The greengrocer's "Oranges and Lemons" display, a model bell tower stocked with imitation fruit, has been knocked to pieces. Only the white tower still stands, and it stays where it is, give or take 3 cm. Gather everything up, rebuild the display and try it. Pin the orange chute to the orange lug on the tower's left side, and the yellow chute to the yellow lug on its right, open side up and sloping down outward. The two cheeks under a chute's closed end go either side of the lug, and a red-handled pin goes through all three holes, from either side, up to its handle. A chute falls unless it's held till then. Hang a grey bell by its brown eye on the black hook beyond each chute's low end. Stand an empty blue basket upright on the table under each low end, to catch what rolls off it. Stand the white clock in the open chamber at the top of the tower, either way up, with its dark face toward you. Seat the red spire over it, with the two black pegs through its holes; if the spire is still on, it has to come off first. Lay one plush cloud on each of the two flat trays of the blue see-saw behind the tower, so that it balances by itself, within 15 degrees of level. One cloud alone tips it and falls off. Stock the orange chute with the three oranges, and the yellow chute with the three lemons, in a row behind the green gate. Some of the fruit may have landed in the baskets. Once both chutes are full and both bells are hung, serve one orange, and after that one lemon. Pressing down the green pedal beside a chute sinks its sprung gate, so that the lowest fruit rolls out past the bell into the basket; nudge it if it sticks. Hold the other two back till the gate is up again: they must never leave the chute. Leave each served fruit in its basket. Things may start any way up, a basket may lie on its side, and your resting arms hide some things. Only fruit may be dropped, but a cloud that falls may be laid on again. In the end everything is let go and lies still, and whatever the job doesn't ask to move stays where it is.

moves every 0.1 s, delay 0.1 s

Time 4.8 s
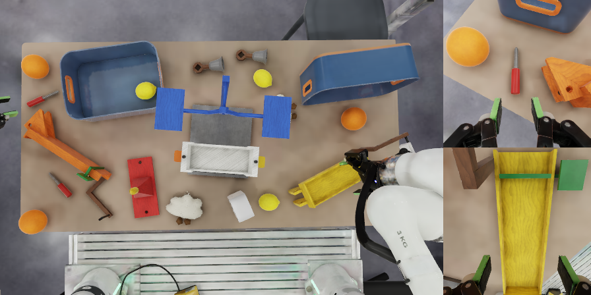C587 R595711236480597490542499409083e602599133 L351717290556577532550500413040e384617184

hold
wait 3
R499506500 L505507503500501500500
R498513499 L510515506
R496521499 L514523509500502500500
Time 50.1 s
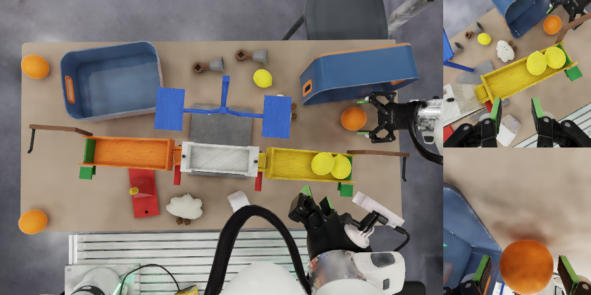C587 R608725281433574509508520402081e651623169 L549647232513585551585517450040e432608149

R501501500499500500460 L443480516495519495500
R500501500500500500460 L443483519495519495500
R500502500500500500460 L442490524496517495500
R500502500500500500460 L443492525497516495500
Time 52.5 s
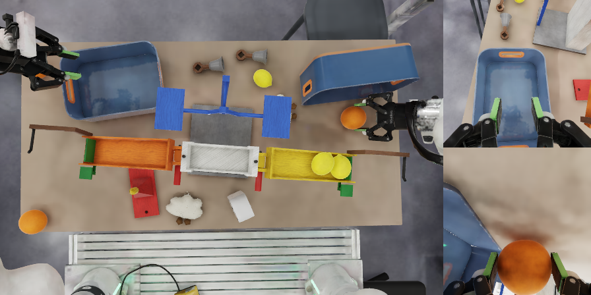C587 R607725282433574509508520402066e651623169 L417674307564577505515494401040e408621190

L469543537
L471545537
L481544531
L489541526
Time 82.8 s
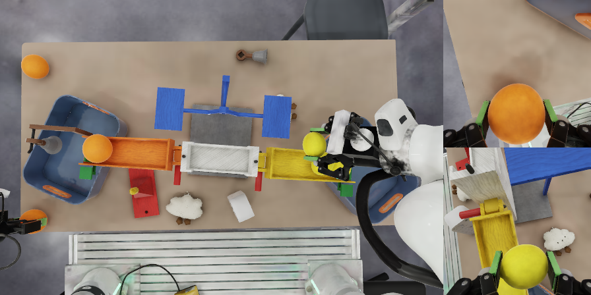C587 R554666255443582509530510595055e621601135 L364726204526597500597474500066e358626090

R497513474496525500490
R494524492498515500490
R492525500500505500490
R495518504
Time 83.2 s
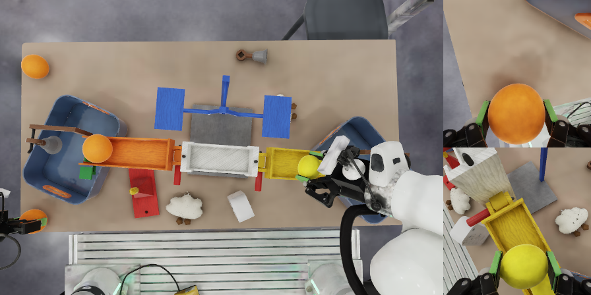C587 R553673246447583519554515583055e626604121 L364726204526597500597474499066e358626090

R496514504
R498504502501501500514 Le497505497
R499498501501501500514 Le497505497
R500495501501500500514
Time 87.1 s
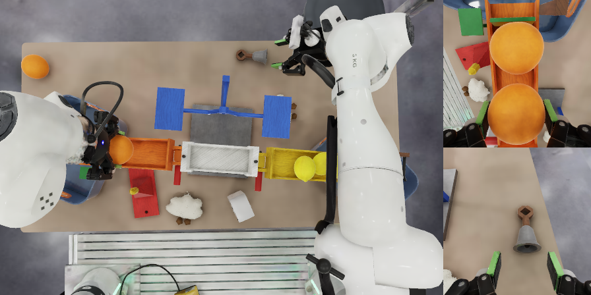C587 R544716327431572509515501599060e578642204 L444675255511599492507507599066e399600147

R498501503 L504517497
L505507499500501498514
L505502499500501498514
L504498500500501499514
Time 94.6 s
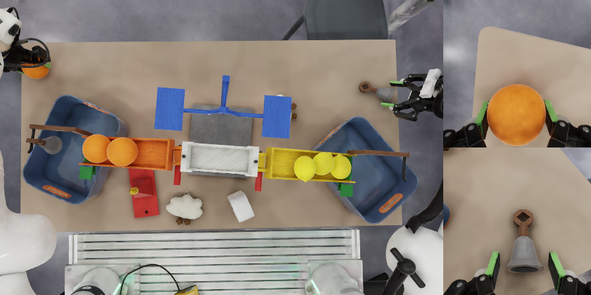C587 R634726300435572527539500592064e607628199 L362727321500600500597500525067e393641207

R501500501
R501500501
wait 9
Re512494494
Re524489487
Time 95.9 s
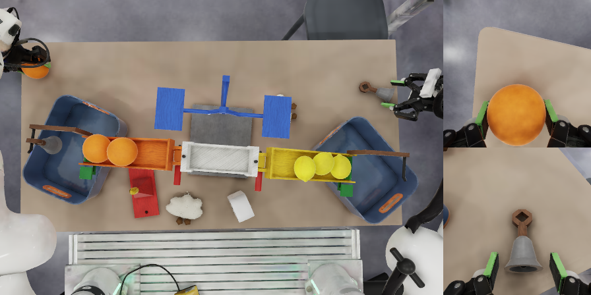C587 R634726301436572527539500592065e608627198 L362727321500600500597500525067e393641207

R500498500e534486482
R501497499e535488481
hold
R503496502
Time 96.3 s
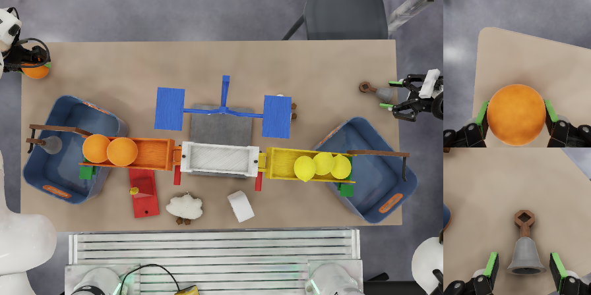C587 R633728300435571526539502592065e616624194 L362727321500600500597500525067e393641207

R505491501
R503494500
R503499500
hold
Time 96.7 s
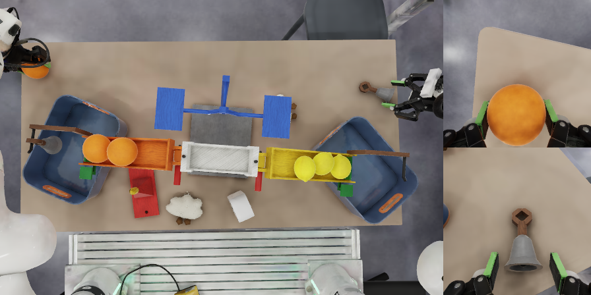C587 R635726300436572527540501592065e618623193 L362727321500600500597500525067e393641207

R498498502
hold
hold
hold
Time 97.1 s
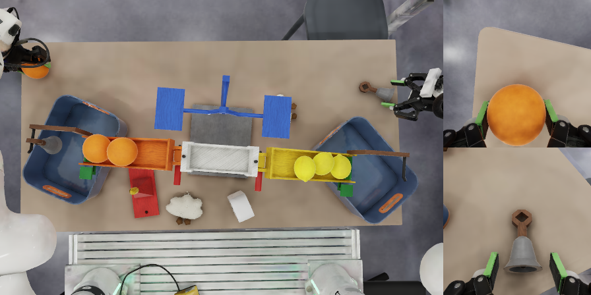C587 R634726301436572527539500592065e619623192 L362727321500600500597500525067e393641207

hold
hold
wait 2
R500495500497500494500 L501489499500501499490
R501490499495500488500 L501477499500503499490
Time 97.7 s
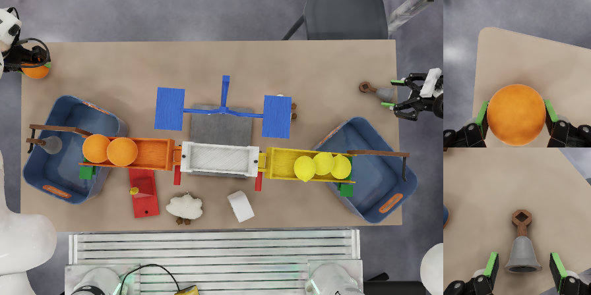C587 R635726301437573527539500592065e618623192 L362727321500600500597500525067e393641206

R498482500493500483500 L509454493500514496490
R499481498491500481500 L516439488500525494490
R500485498491500479500 L527439479500526493490
R499486500491500479500 L532446475501524493490
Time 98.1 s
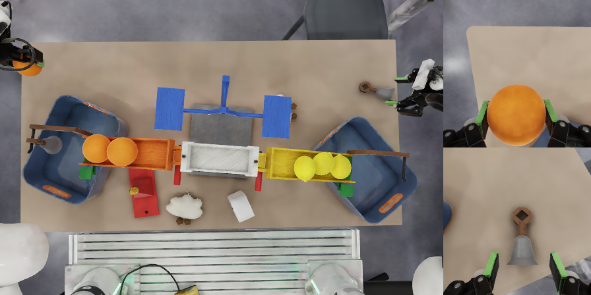C587 R635719300456588518539500592065e611618189 L368709318506600499600494500067e393634202

R493492502491501480490 L539453470501522494490
R491496503491501480490 L539454468502521494490
R488500506491500479493 L541456466502520495490
R486503507491500479500 L542460466502519495490
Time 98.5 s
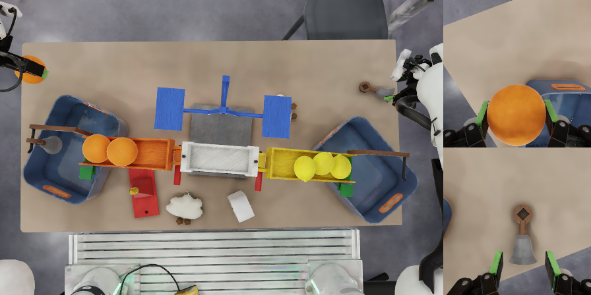C587 R631716301484598507538500592055e603617188 L384690306515599498594485468067e395621190

R485504507491501479500 L545462465502518495490
R486503506491501480500 L545463464503518495490
R486501506491500480500 L546465463504517495490
R486501507491500480500 L546467463504517495490
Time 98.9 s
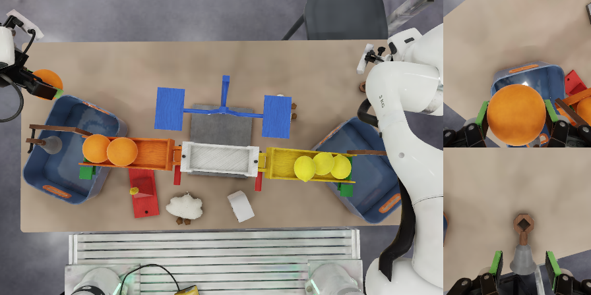C587 R625717304514599495538500592055e592622193 L403675292522598497580481443067e398610176

R486501507491501479500 L548470464504518495490
R485501508491501479500 L549471464504518494490
R485500508491500479500 L550473463505518494490
R485500508491500480500 L550475462505519494490
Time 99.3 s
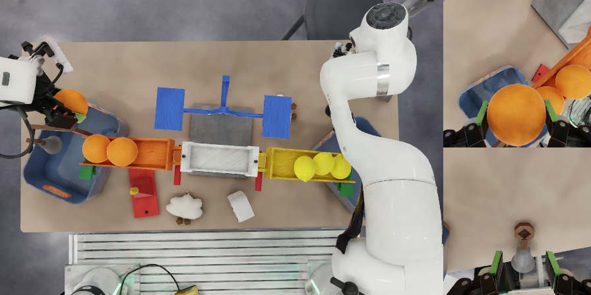C587 R618718306542589483538500592055e582634200 L424663278528596496560479423067e400604162

R488499506493501484500 L551481462506521494490
R491499505495501489500 L552485463507522493490
R498498503498500495500 L550496466509523492490
R500498501 L548504468510524491490
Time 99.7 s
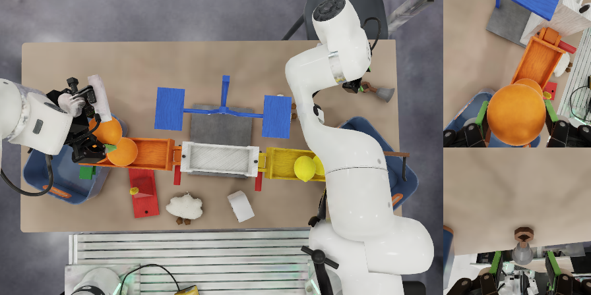C587 R614718308559577475538500592055e577647207 L446657263536593494530483406067e400600150

L537521477509524491490
L529530485508524491490
L516532494505514494490
L511529498502505497490
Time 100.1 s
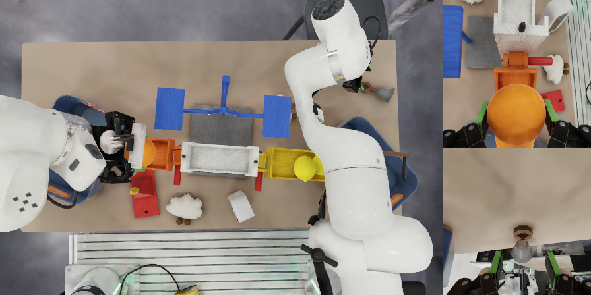C587 R614718309560576475538500592055e577648207 L461667254545589491496492400067e400600144

L507519499
L506514499
L503504501501500500514
L501498501501500500514
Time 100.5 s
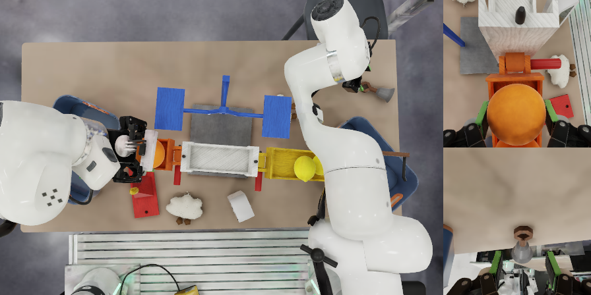C587 R614718309560576475538500592055e577648207 L464677253545589491493493400067e400600145

L501495501501500500514
L500495500500500500509
L500496500
L500497500
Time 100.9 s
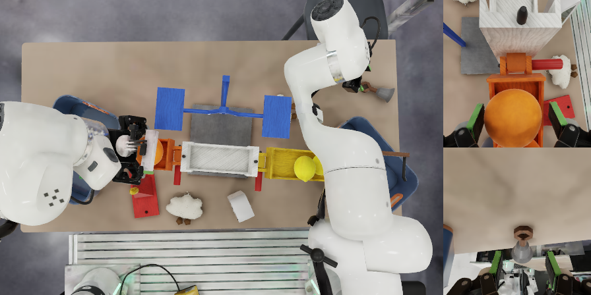C587 R614718309560576475538500592055e576648207 L464676253546589491493494400081e401600145

hold
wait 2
R503505499 L495489500
R507510497 L490479501
R511515495 L485468501505502502500
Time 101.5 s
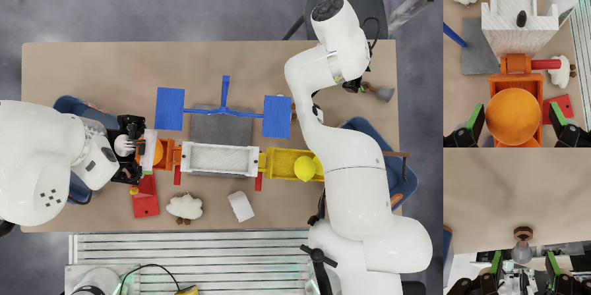C587 R615719308560576475538500592055e576648207 L463673254546589492493494400082e400600144

R511515495 L484466500509504504500
R510515495501501500500 L494470493516508508487
R510516495 L501475489521511510487
R509513495 L513483482523512513489
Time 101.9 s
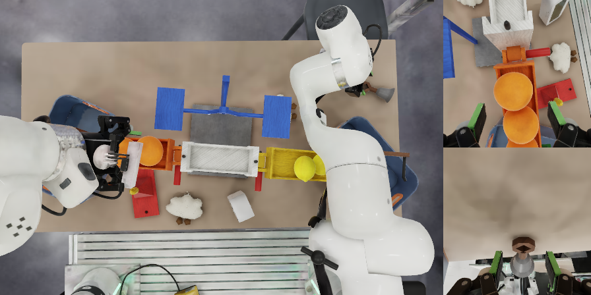C587 R619726307560576475539500592055e576647206 L458659253538592503484510402074e398599136

R507509496 L517488477522512514500
R503503498500501500460 L526494472521512515500
R500501499500501500460 L531498469520511516500
R499500500500500500460 L536506464519511517500
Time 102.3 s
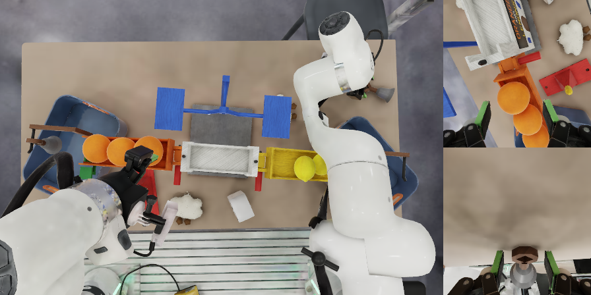C587 R622729305559576475539500592048e576646206 L467654242521594528461534414068e395601120

R499500501500500500460 L540508463519511518500
R500500500500500500465 L543516462518511519500
R500500500500500500467 L544520462517510520500
R500500500500500500467 L544525464515509520500
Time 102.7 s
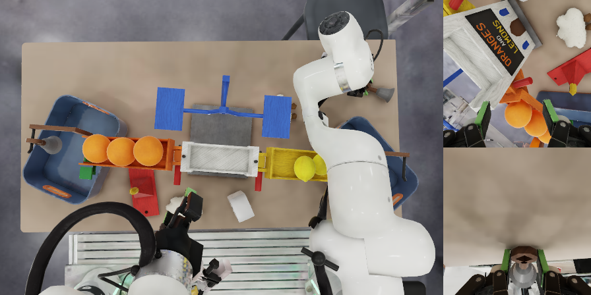C587 R622729305559576475539500592033e576646206 L484659226502587550437540433068e397603111

R500500500500500500467 L544527466513508520500
L543532470512507522500
L544534471512507522500e540495533
L543538473511506523500e545496560
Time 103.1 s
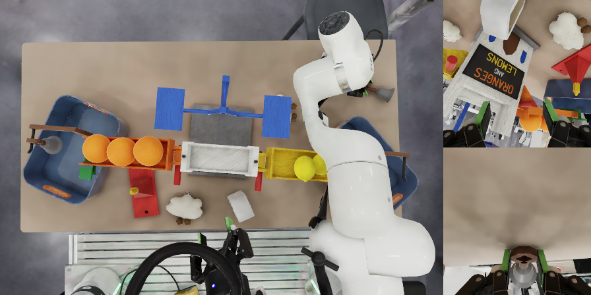C587 R622729305559576475539500592033e576646206 L502671211484573566418528450068e406602117

L531536479507504521500
L528525487506502514500
L529529491506502512500
L521524492505502509500
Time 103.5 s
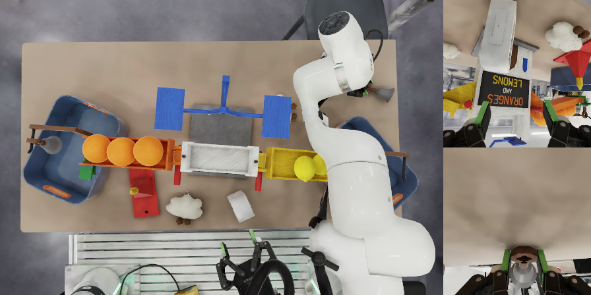C587 R622729305559576475539500592033e576646206 L514684203471560575410510457068e422604146

L523536486507503513500
L519535498504502509500
L519548502502500504500
L507536512
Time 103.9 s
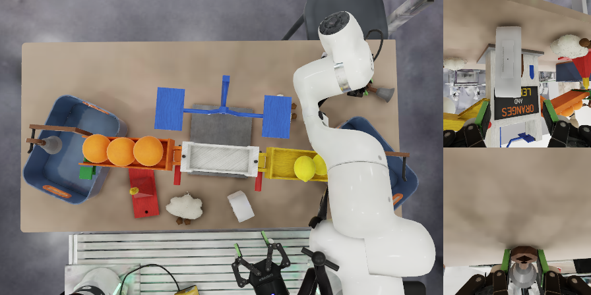C587 R622729305559576475539500592033e576646206 L522699200465550580408500460068e439616164

L502515513e503503501
L501503501e500497495
L500504498
L499503499
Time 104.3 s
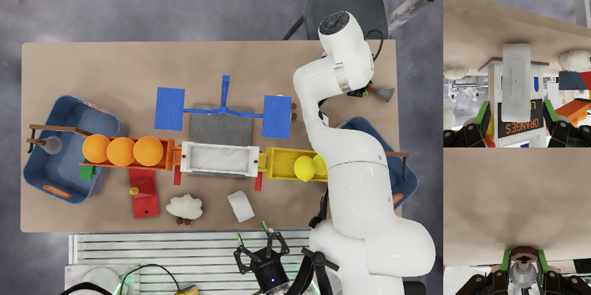C587 R622729305559576475539500592033e576646206 L523706203466550579408501460068e442620167

L499502500
L500502499
L500502498
hold
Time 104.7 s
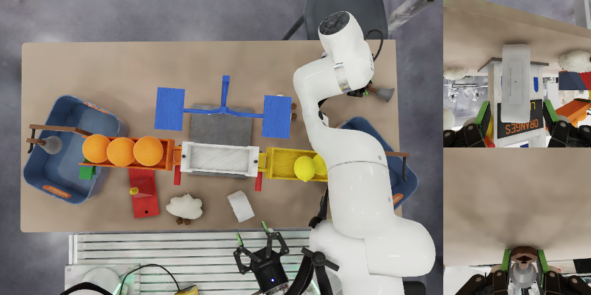C587 R622729305559576475539500592033e576646206 L523706203465550579409501460068e442620167

hold
hold
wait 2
R500489500 L497505507
R500478500 L494510515
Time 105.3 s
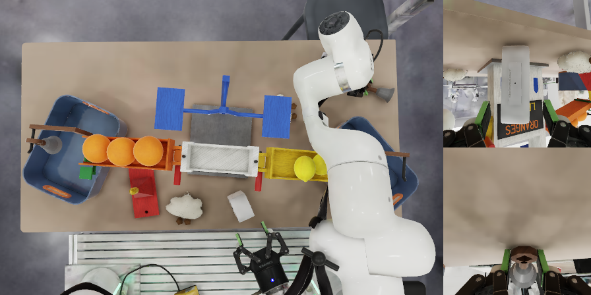C587 R622729305559576475539500592033e577645206 L523707203465550579408500460068e442620167

R499457496505505503490 L491514523
R499445491509509506490 L491515525
R498438484513511509490 L493512520
R498439481514512509490 L495510515
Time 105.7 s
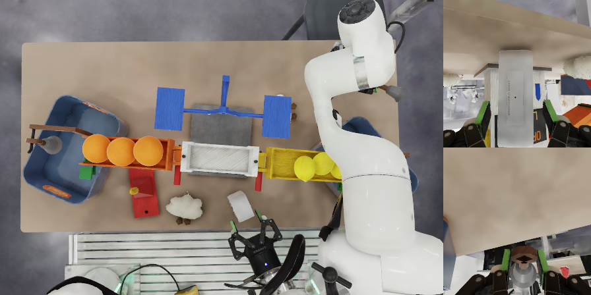C587 R622711304553582477548494588033e579636200 L519712212465550579409500459068e440620170

R497444477514513509490 L498505507501501500460
R497445475514513509490 L500502502500501500460
R497446471515513509490 L501500499500500500460
R496446468515513509490 L501499500500500500460
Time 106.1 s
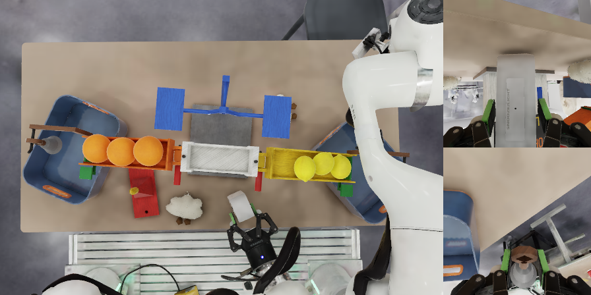C587 R621686295537592487565484574033e585617184 L518714214465550579408500460051e440620171

R497449464515513508490 L500499500500500500460
R497451463515513508490 L500500500500500500460
R496455458515512509490 L500499500500500500460
R496457455514512509490
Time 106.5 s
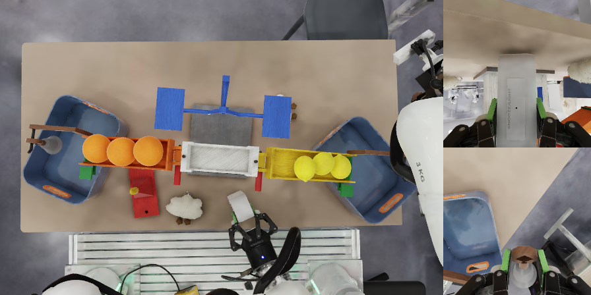C587 R619663280524597502581479555033e600603159 L518714214465550579408500460047e440620171

R496463450515513509490
R495467448515513508490
R495478443515513508490
R495485441514513508490
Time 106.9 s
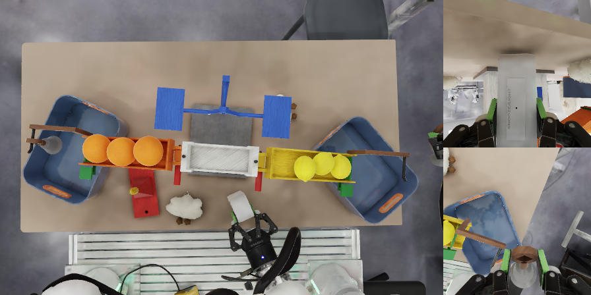C587 R618646260513597520592481534033e624603129 L518714214465550579408500460047e440620171

R494506441514513509490
R494520443515513509490
R495543457515513509490
R495554468516513509490
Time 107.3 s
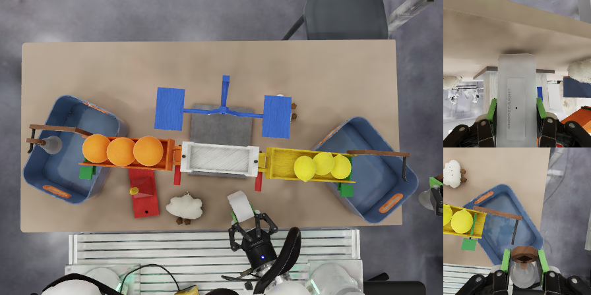C587 R616648236506592538599489511033e634616098 L518714214465550579408500460047e440620171

R496557485513511508490
R496551493512509506490
R498533499508506504490
R498521501505504503490
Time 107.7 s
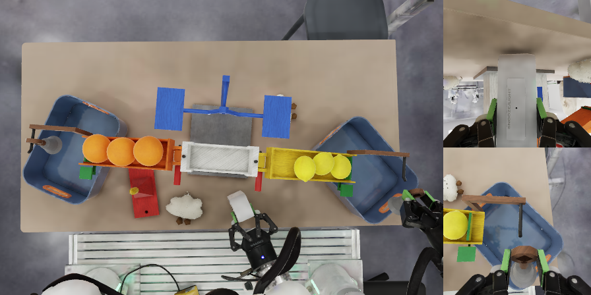C587 R615669229505584553600498494033e631631078 L518714214465550579408500460047e440620171

R500507500502502503490
R499502501
hold
hold
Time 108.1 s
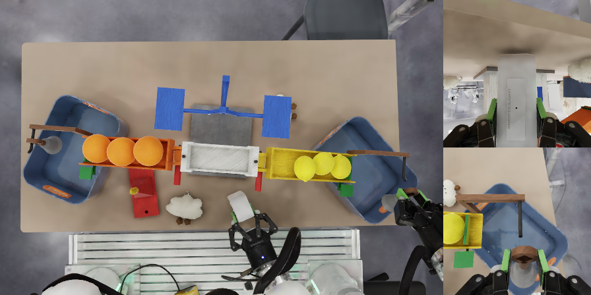C587 R615672229505583556600500491033e629632076 L518714214465550579408500460047e439620171

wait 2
R498502505 L500489500
R498503509 L500477500
R498505512 L498462497497499490490
R499504513 L497457492494497480490
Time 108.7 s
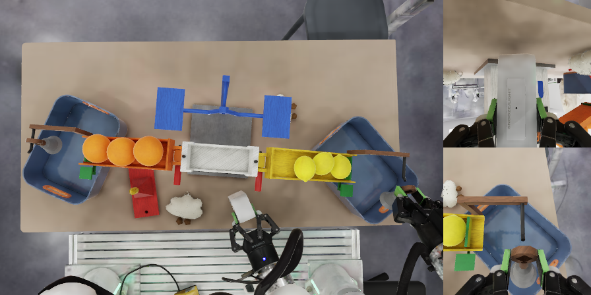C587 R614673231504583556600501492033e629630077 L519708214466551579409502460047e436617168

R500504512 L492448492491496475490
R501504511 L489448492490496477490
R501503507 L493465494493498485490e471477419
R501503507 L492465496494497487490e484491408
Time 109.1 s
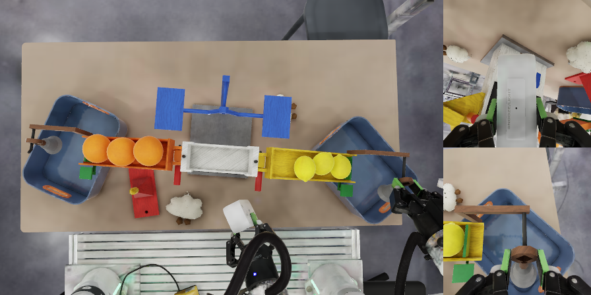C587 R614675236504583556600501492033e629625082 L518687212481568571415525454047e419603147

R501501505e506497506 L496475496494497489490
R501503508e505493510 L493457503493496485490
R500503510 L491448503489493480490
R502503513 L490432507486493476490
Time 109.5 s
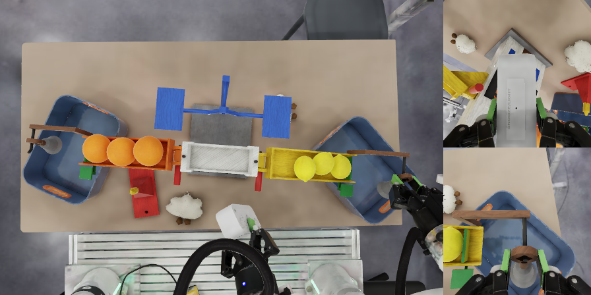C587 R614676238503583556600501492033e629624084 L515673211491577564425537445047e414602122

R502502512505500499490 L487436515485492478490
R501501509509500499490 L488446519484491478490
R501505503510500499490 L487452531482490478490
R502505501509500499490 L488456534481491478490
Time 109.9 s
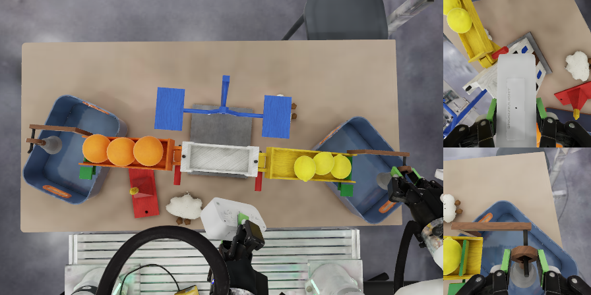C587 R614677242504578562600501492033e628621086 L510648219511588546447545428047e407601118

R502502501505500499520 L491472539480490480490
R501501500501500500520 L492480543480489481490
R500499500499501500520 L493493542478489483490
R500499500500500500514 L494500541477489483490
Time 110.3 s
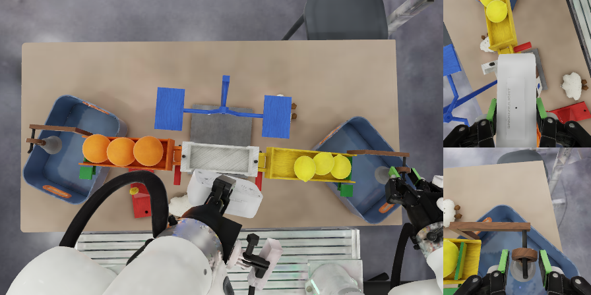C587 R615677243505574567600501492043e626622084 L505638235531592523472532409047e407600131

R500501499500500500505e506502500 L497509533478490485490
Re507503500 L499512527479490487490
L500509514485493491490
L500504508490496494490
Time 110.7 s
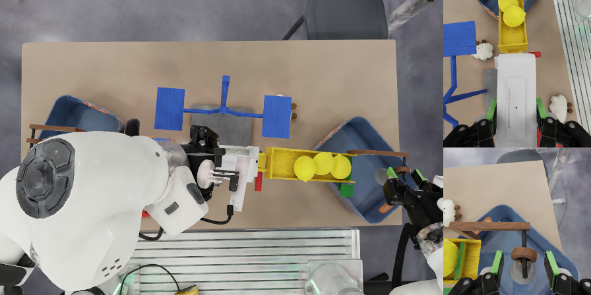C587 R614678242504574567600501492053e627623084 L503644248546589500490505401047e408601147

L501498501496498497490
L501496500
L501496502
L500497501
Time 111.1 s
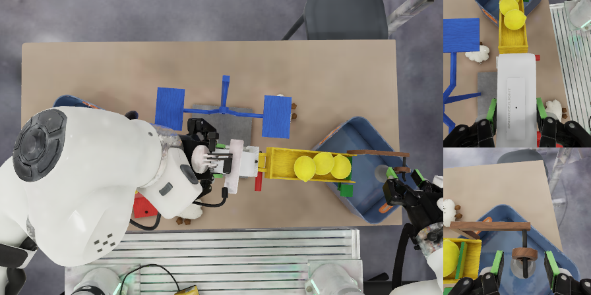C587 R614678242504574567600501492053e627623084 L503645249549587495491500400047e408601151

L500497501
L500497501
L500498501
hold
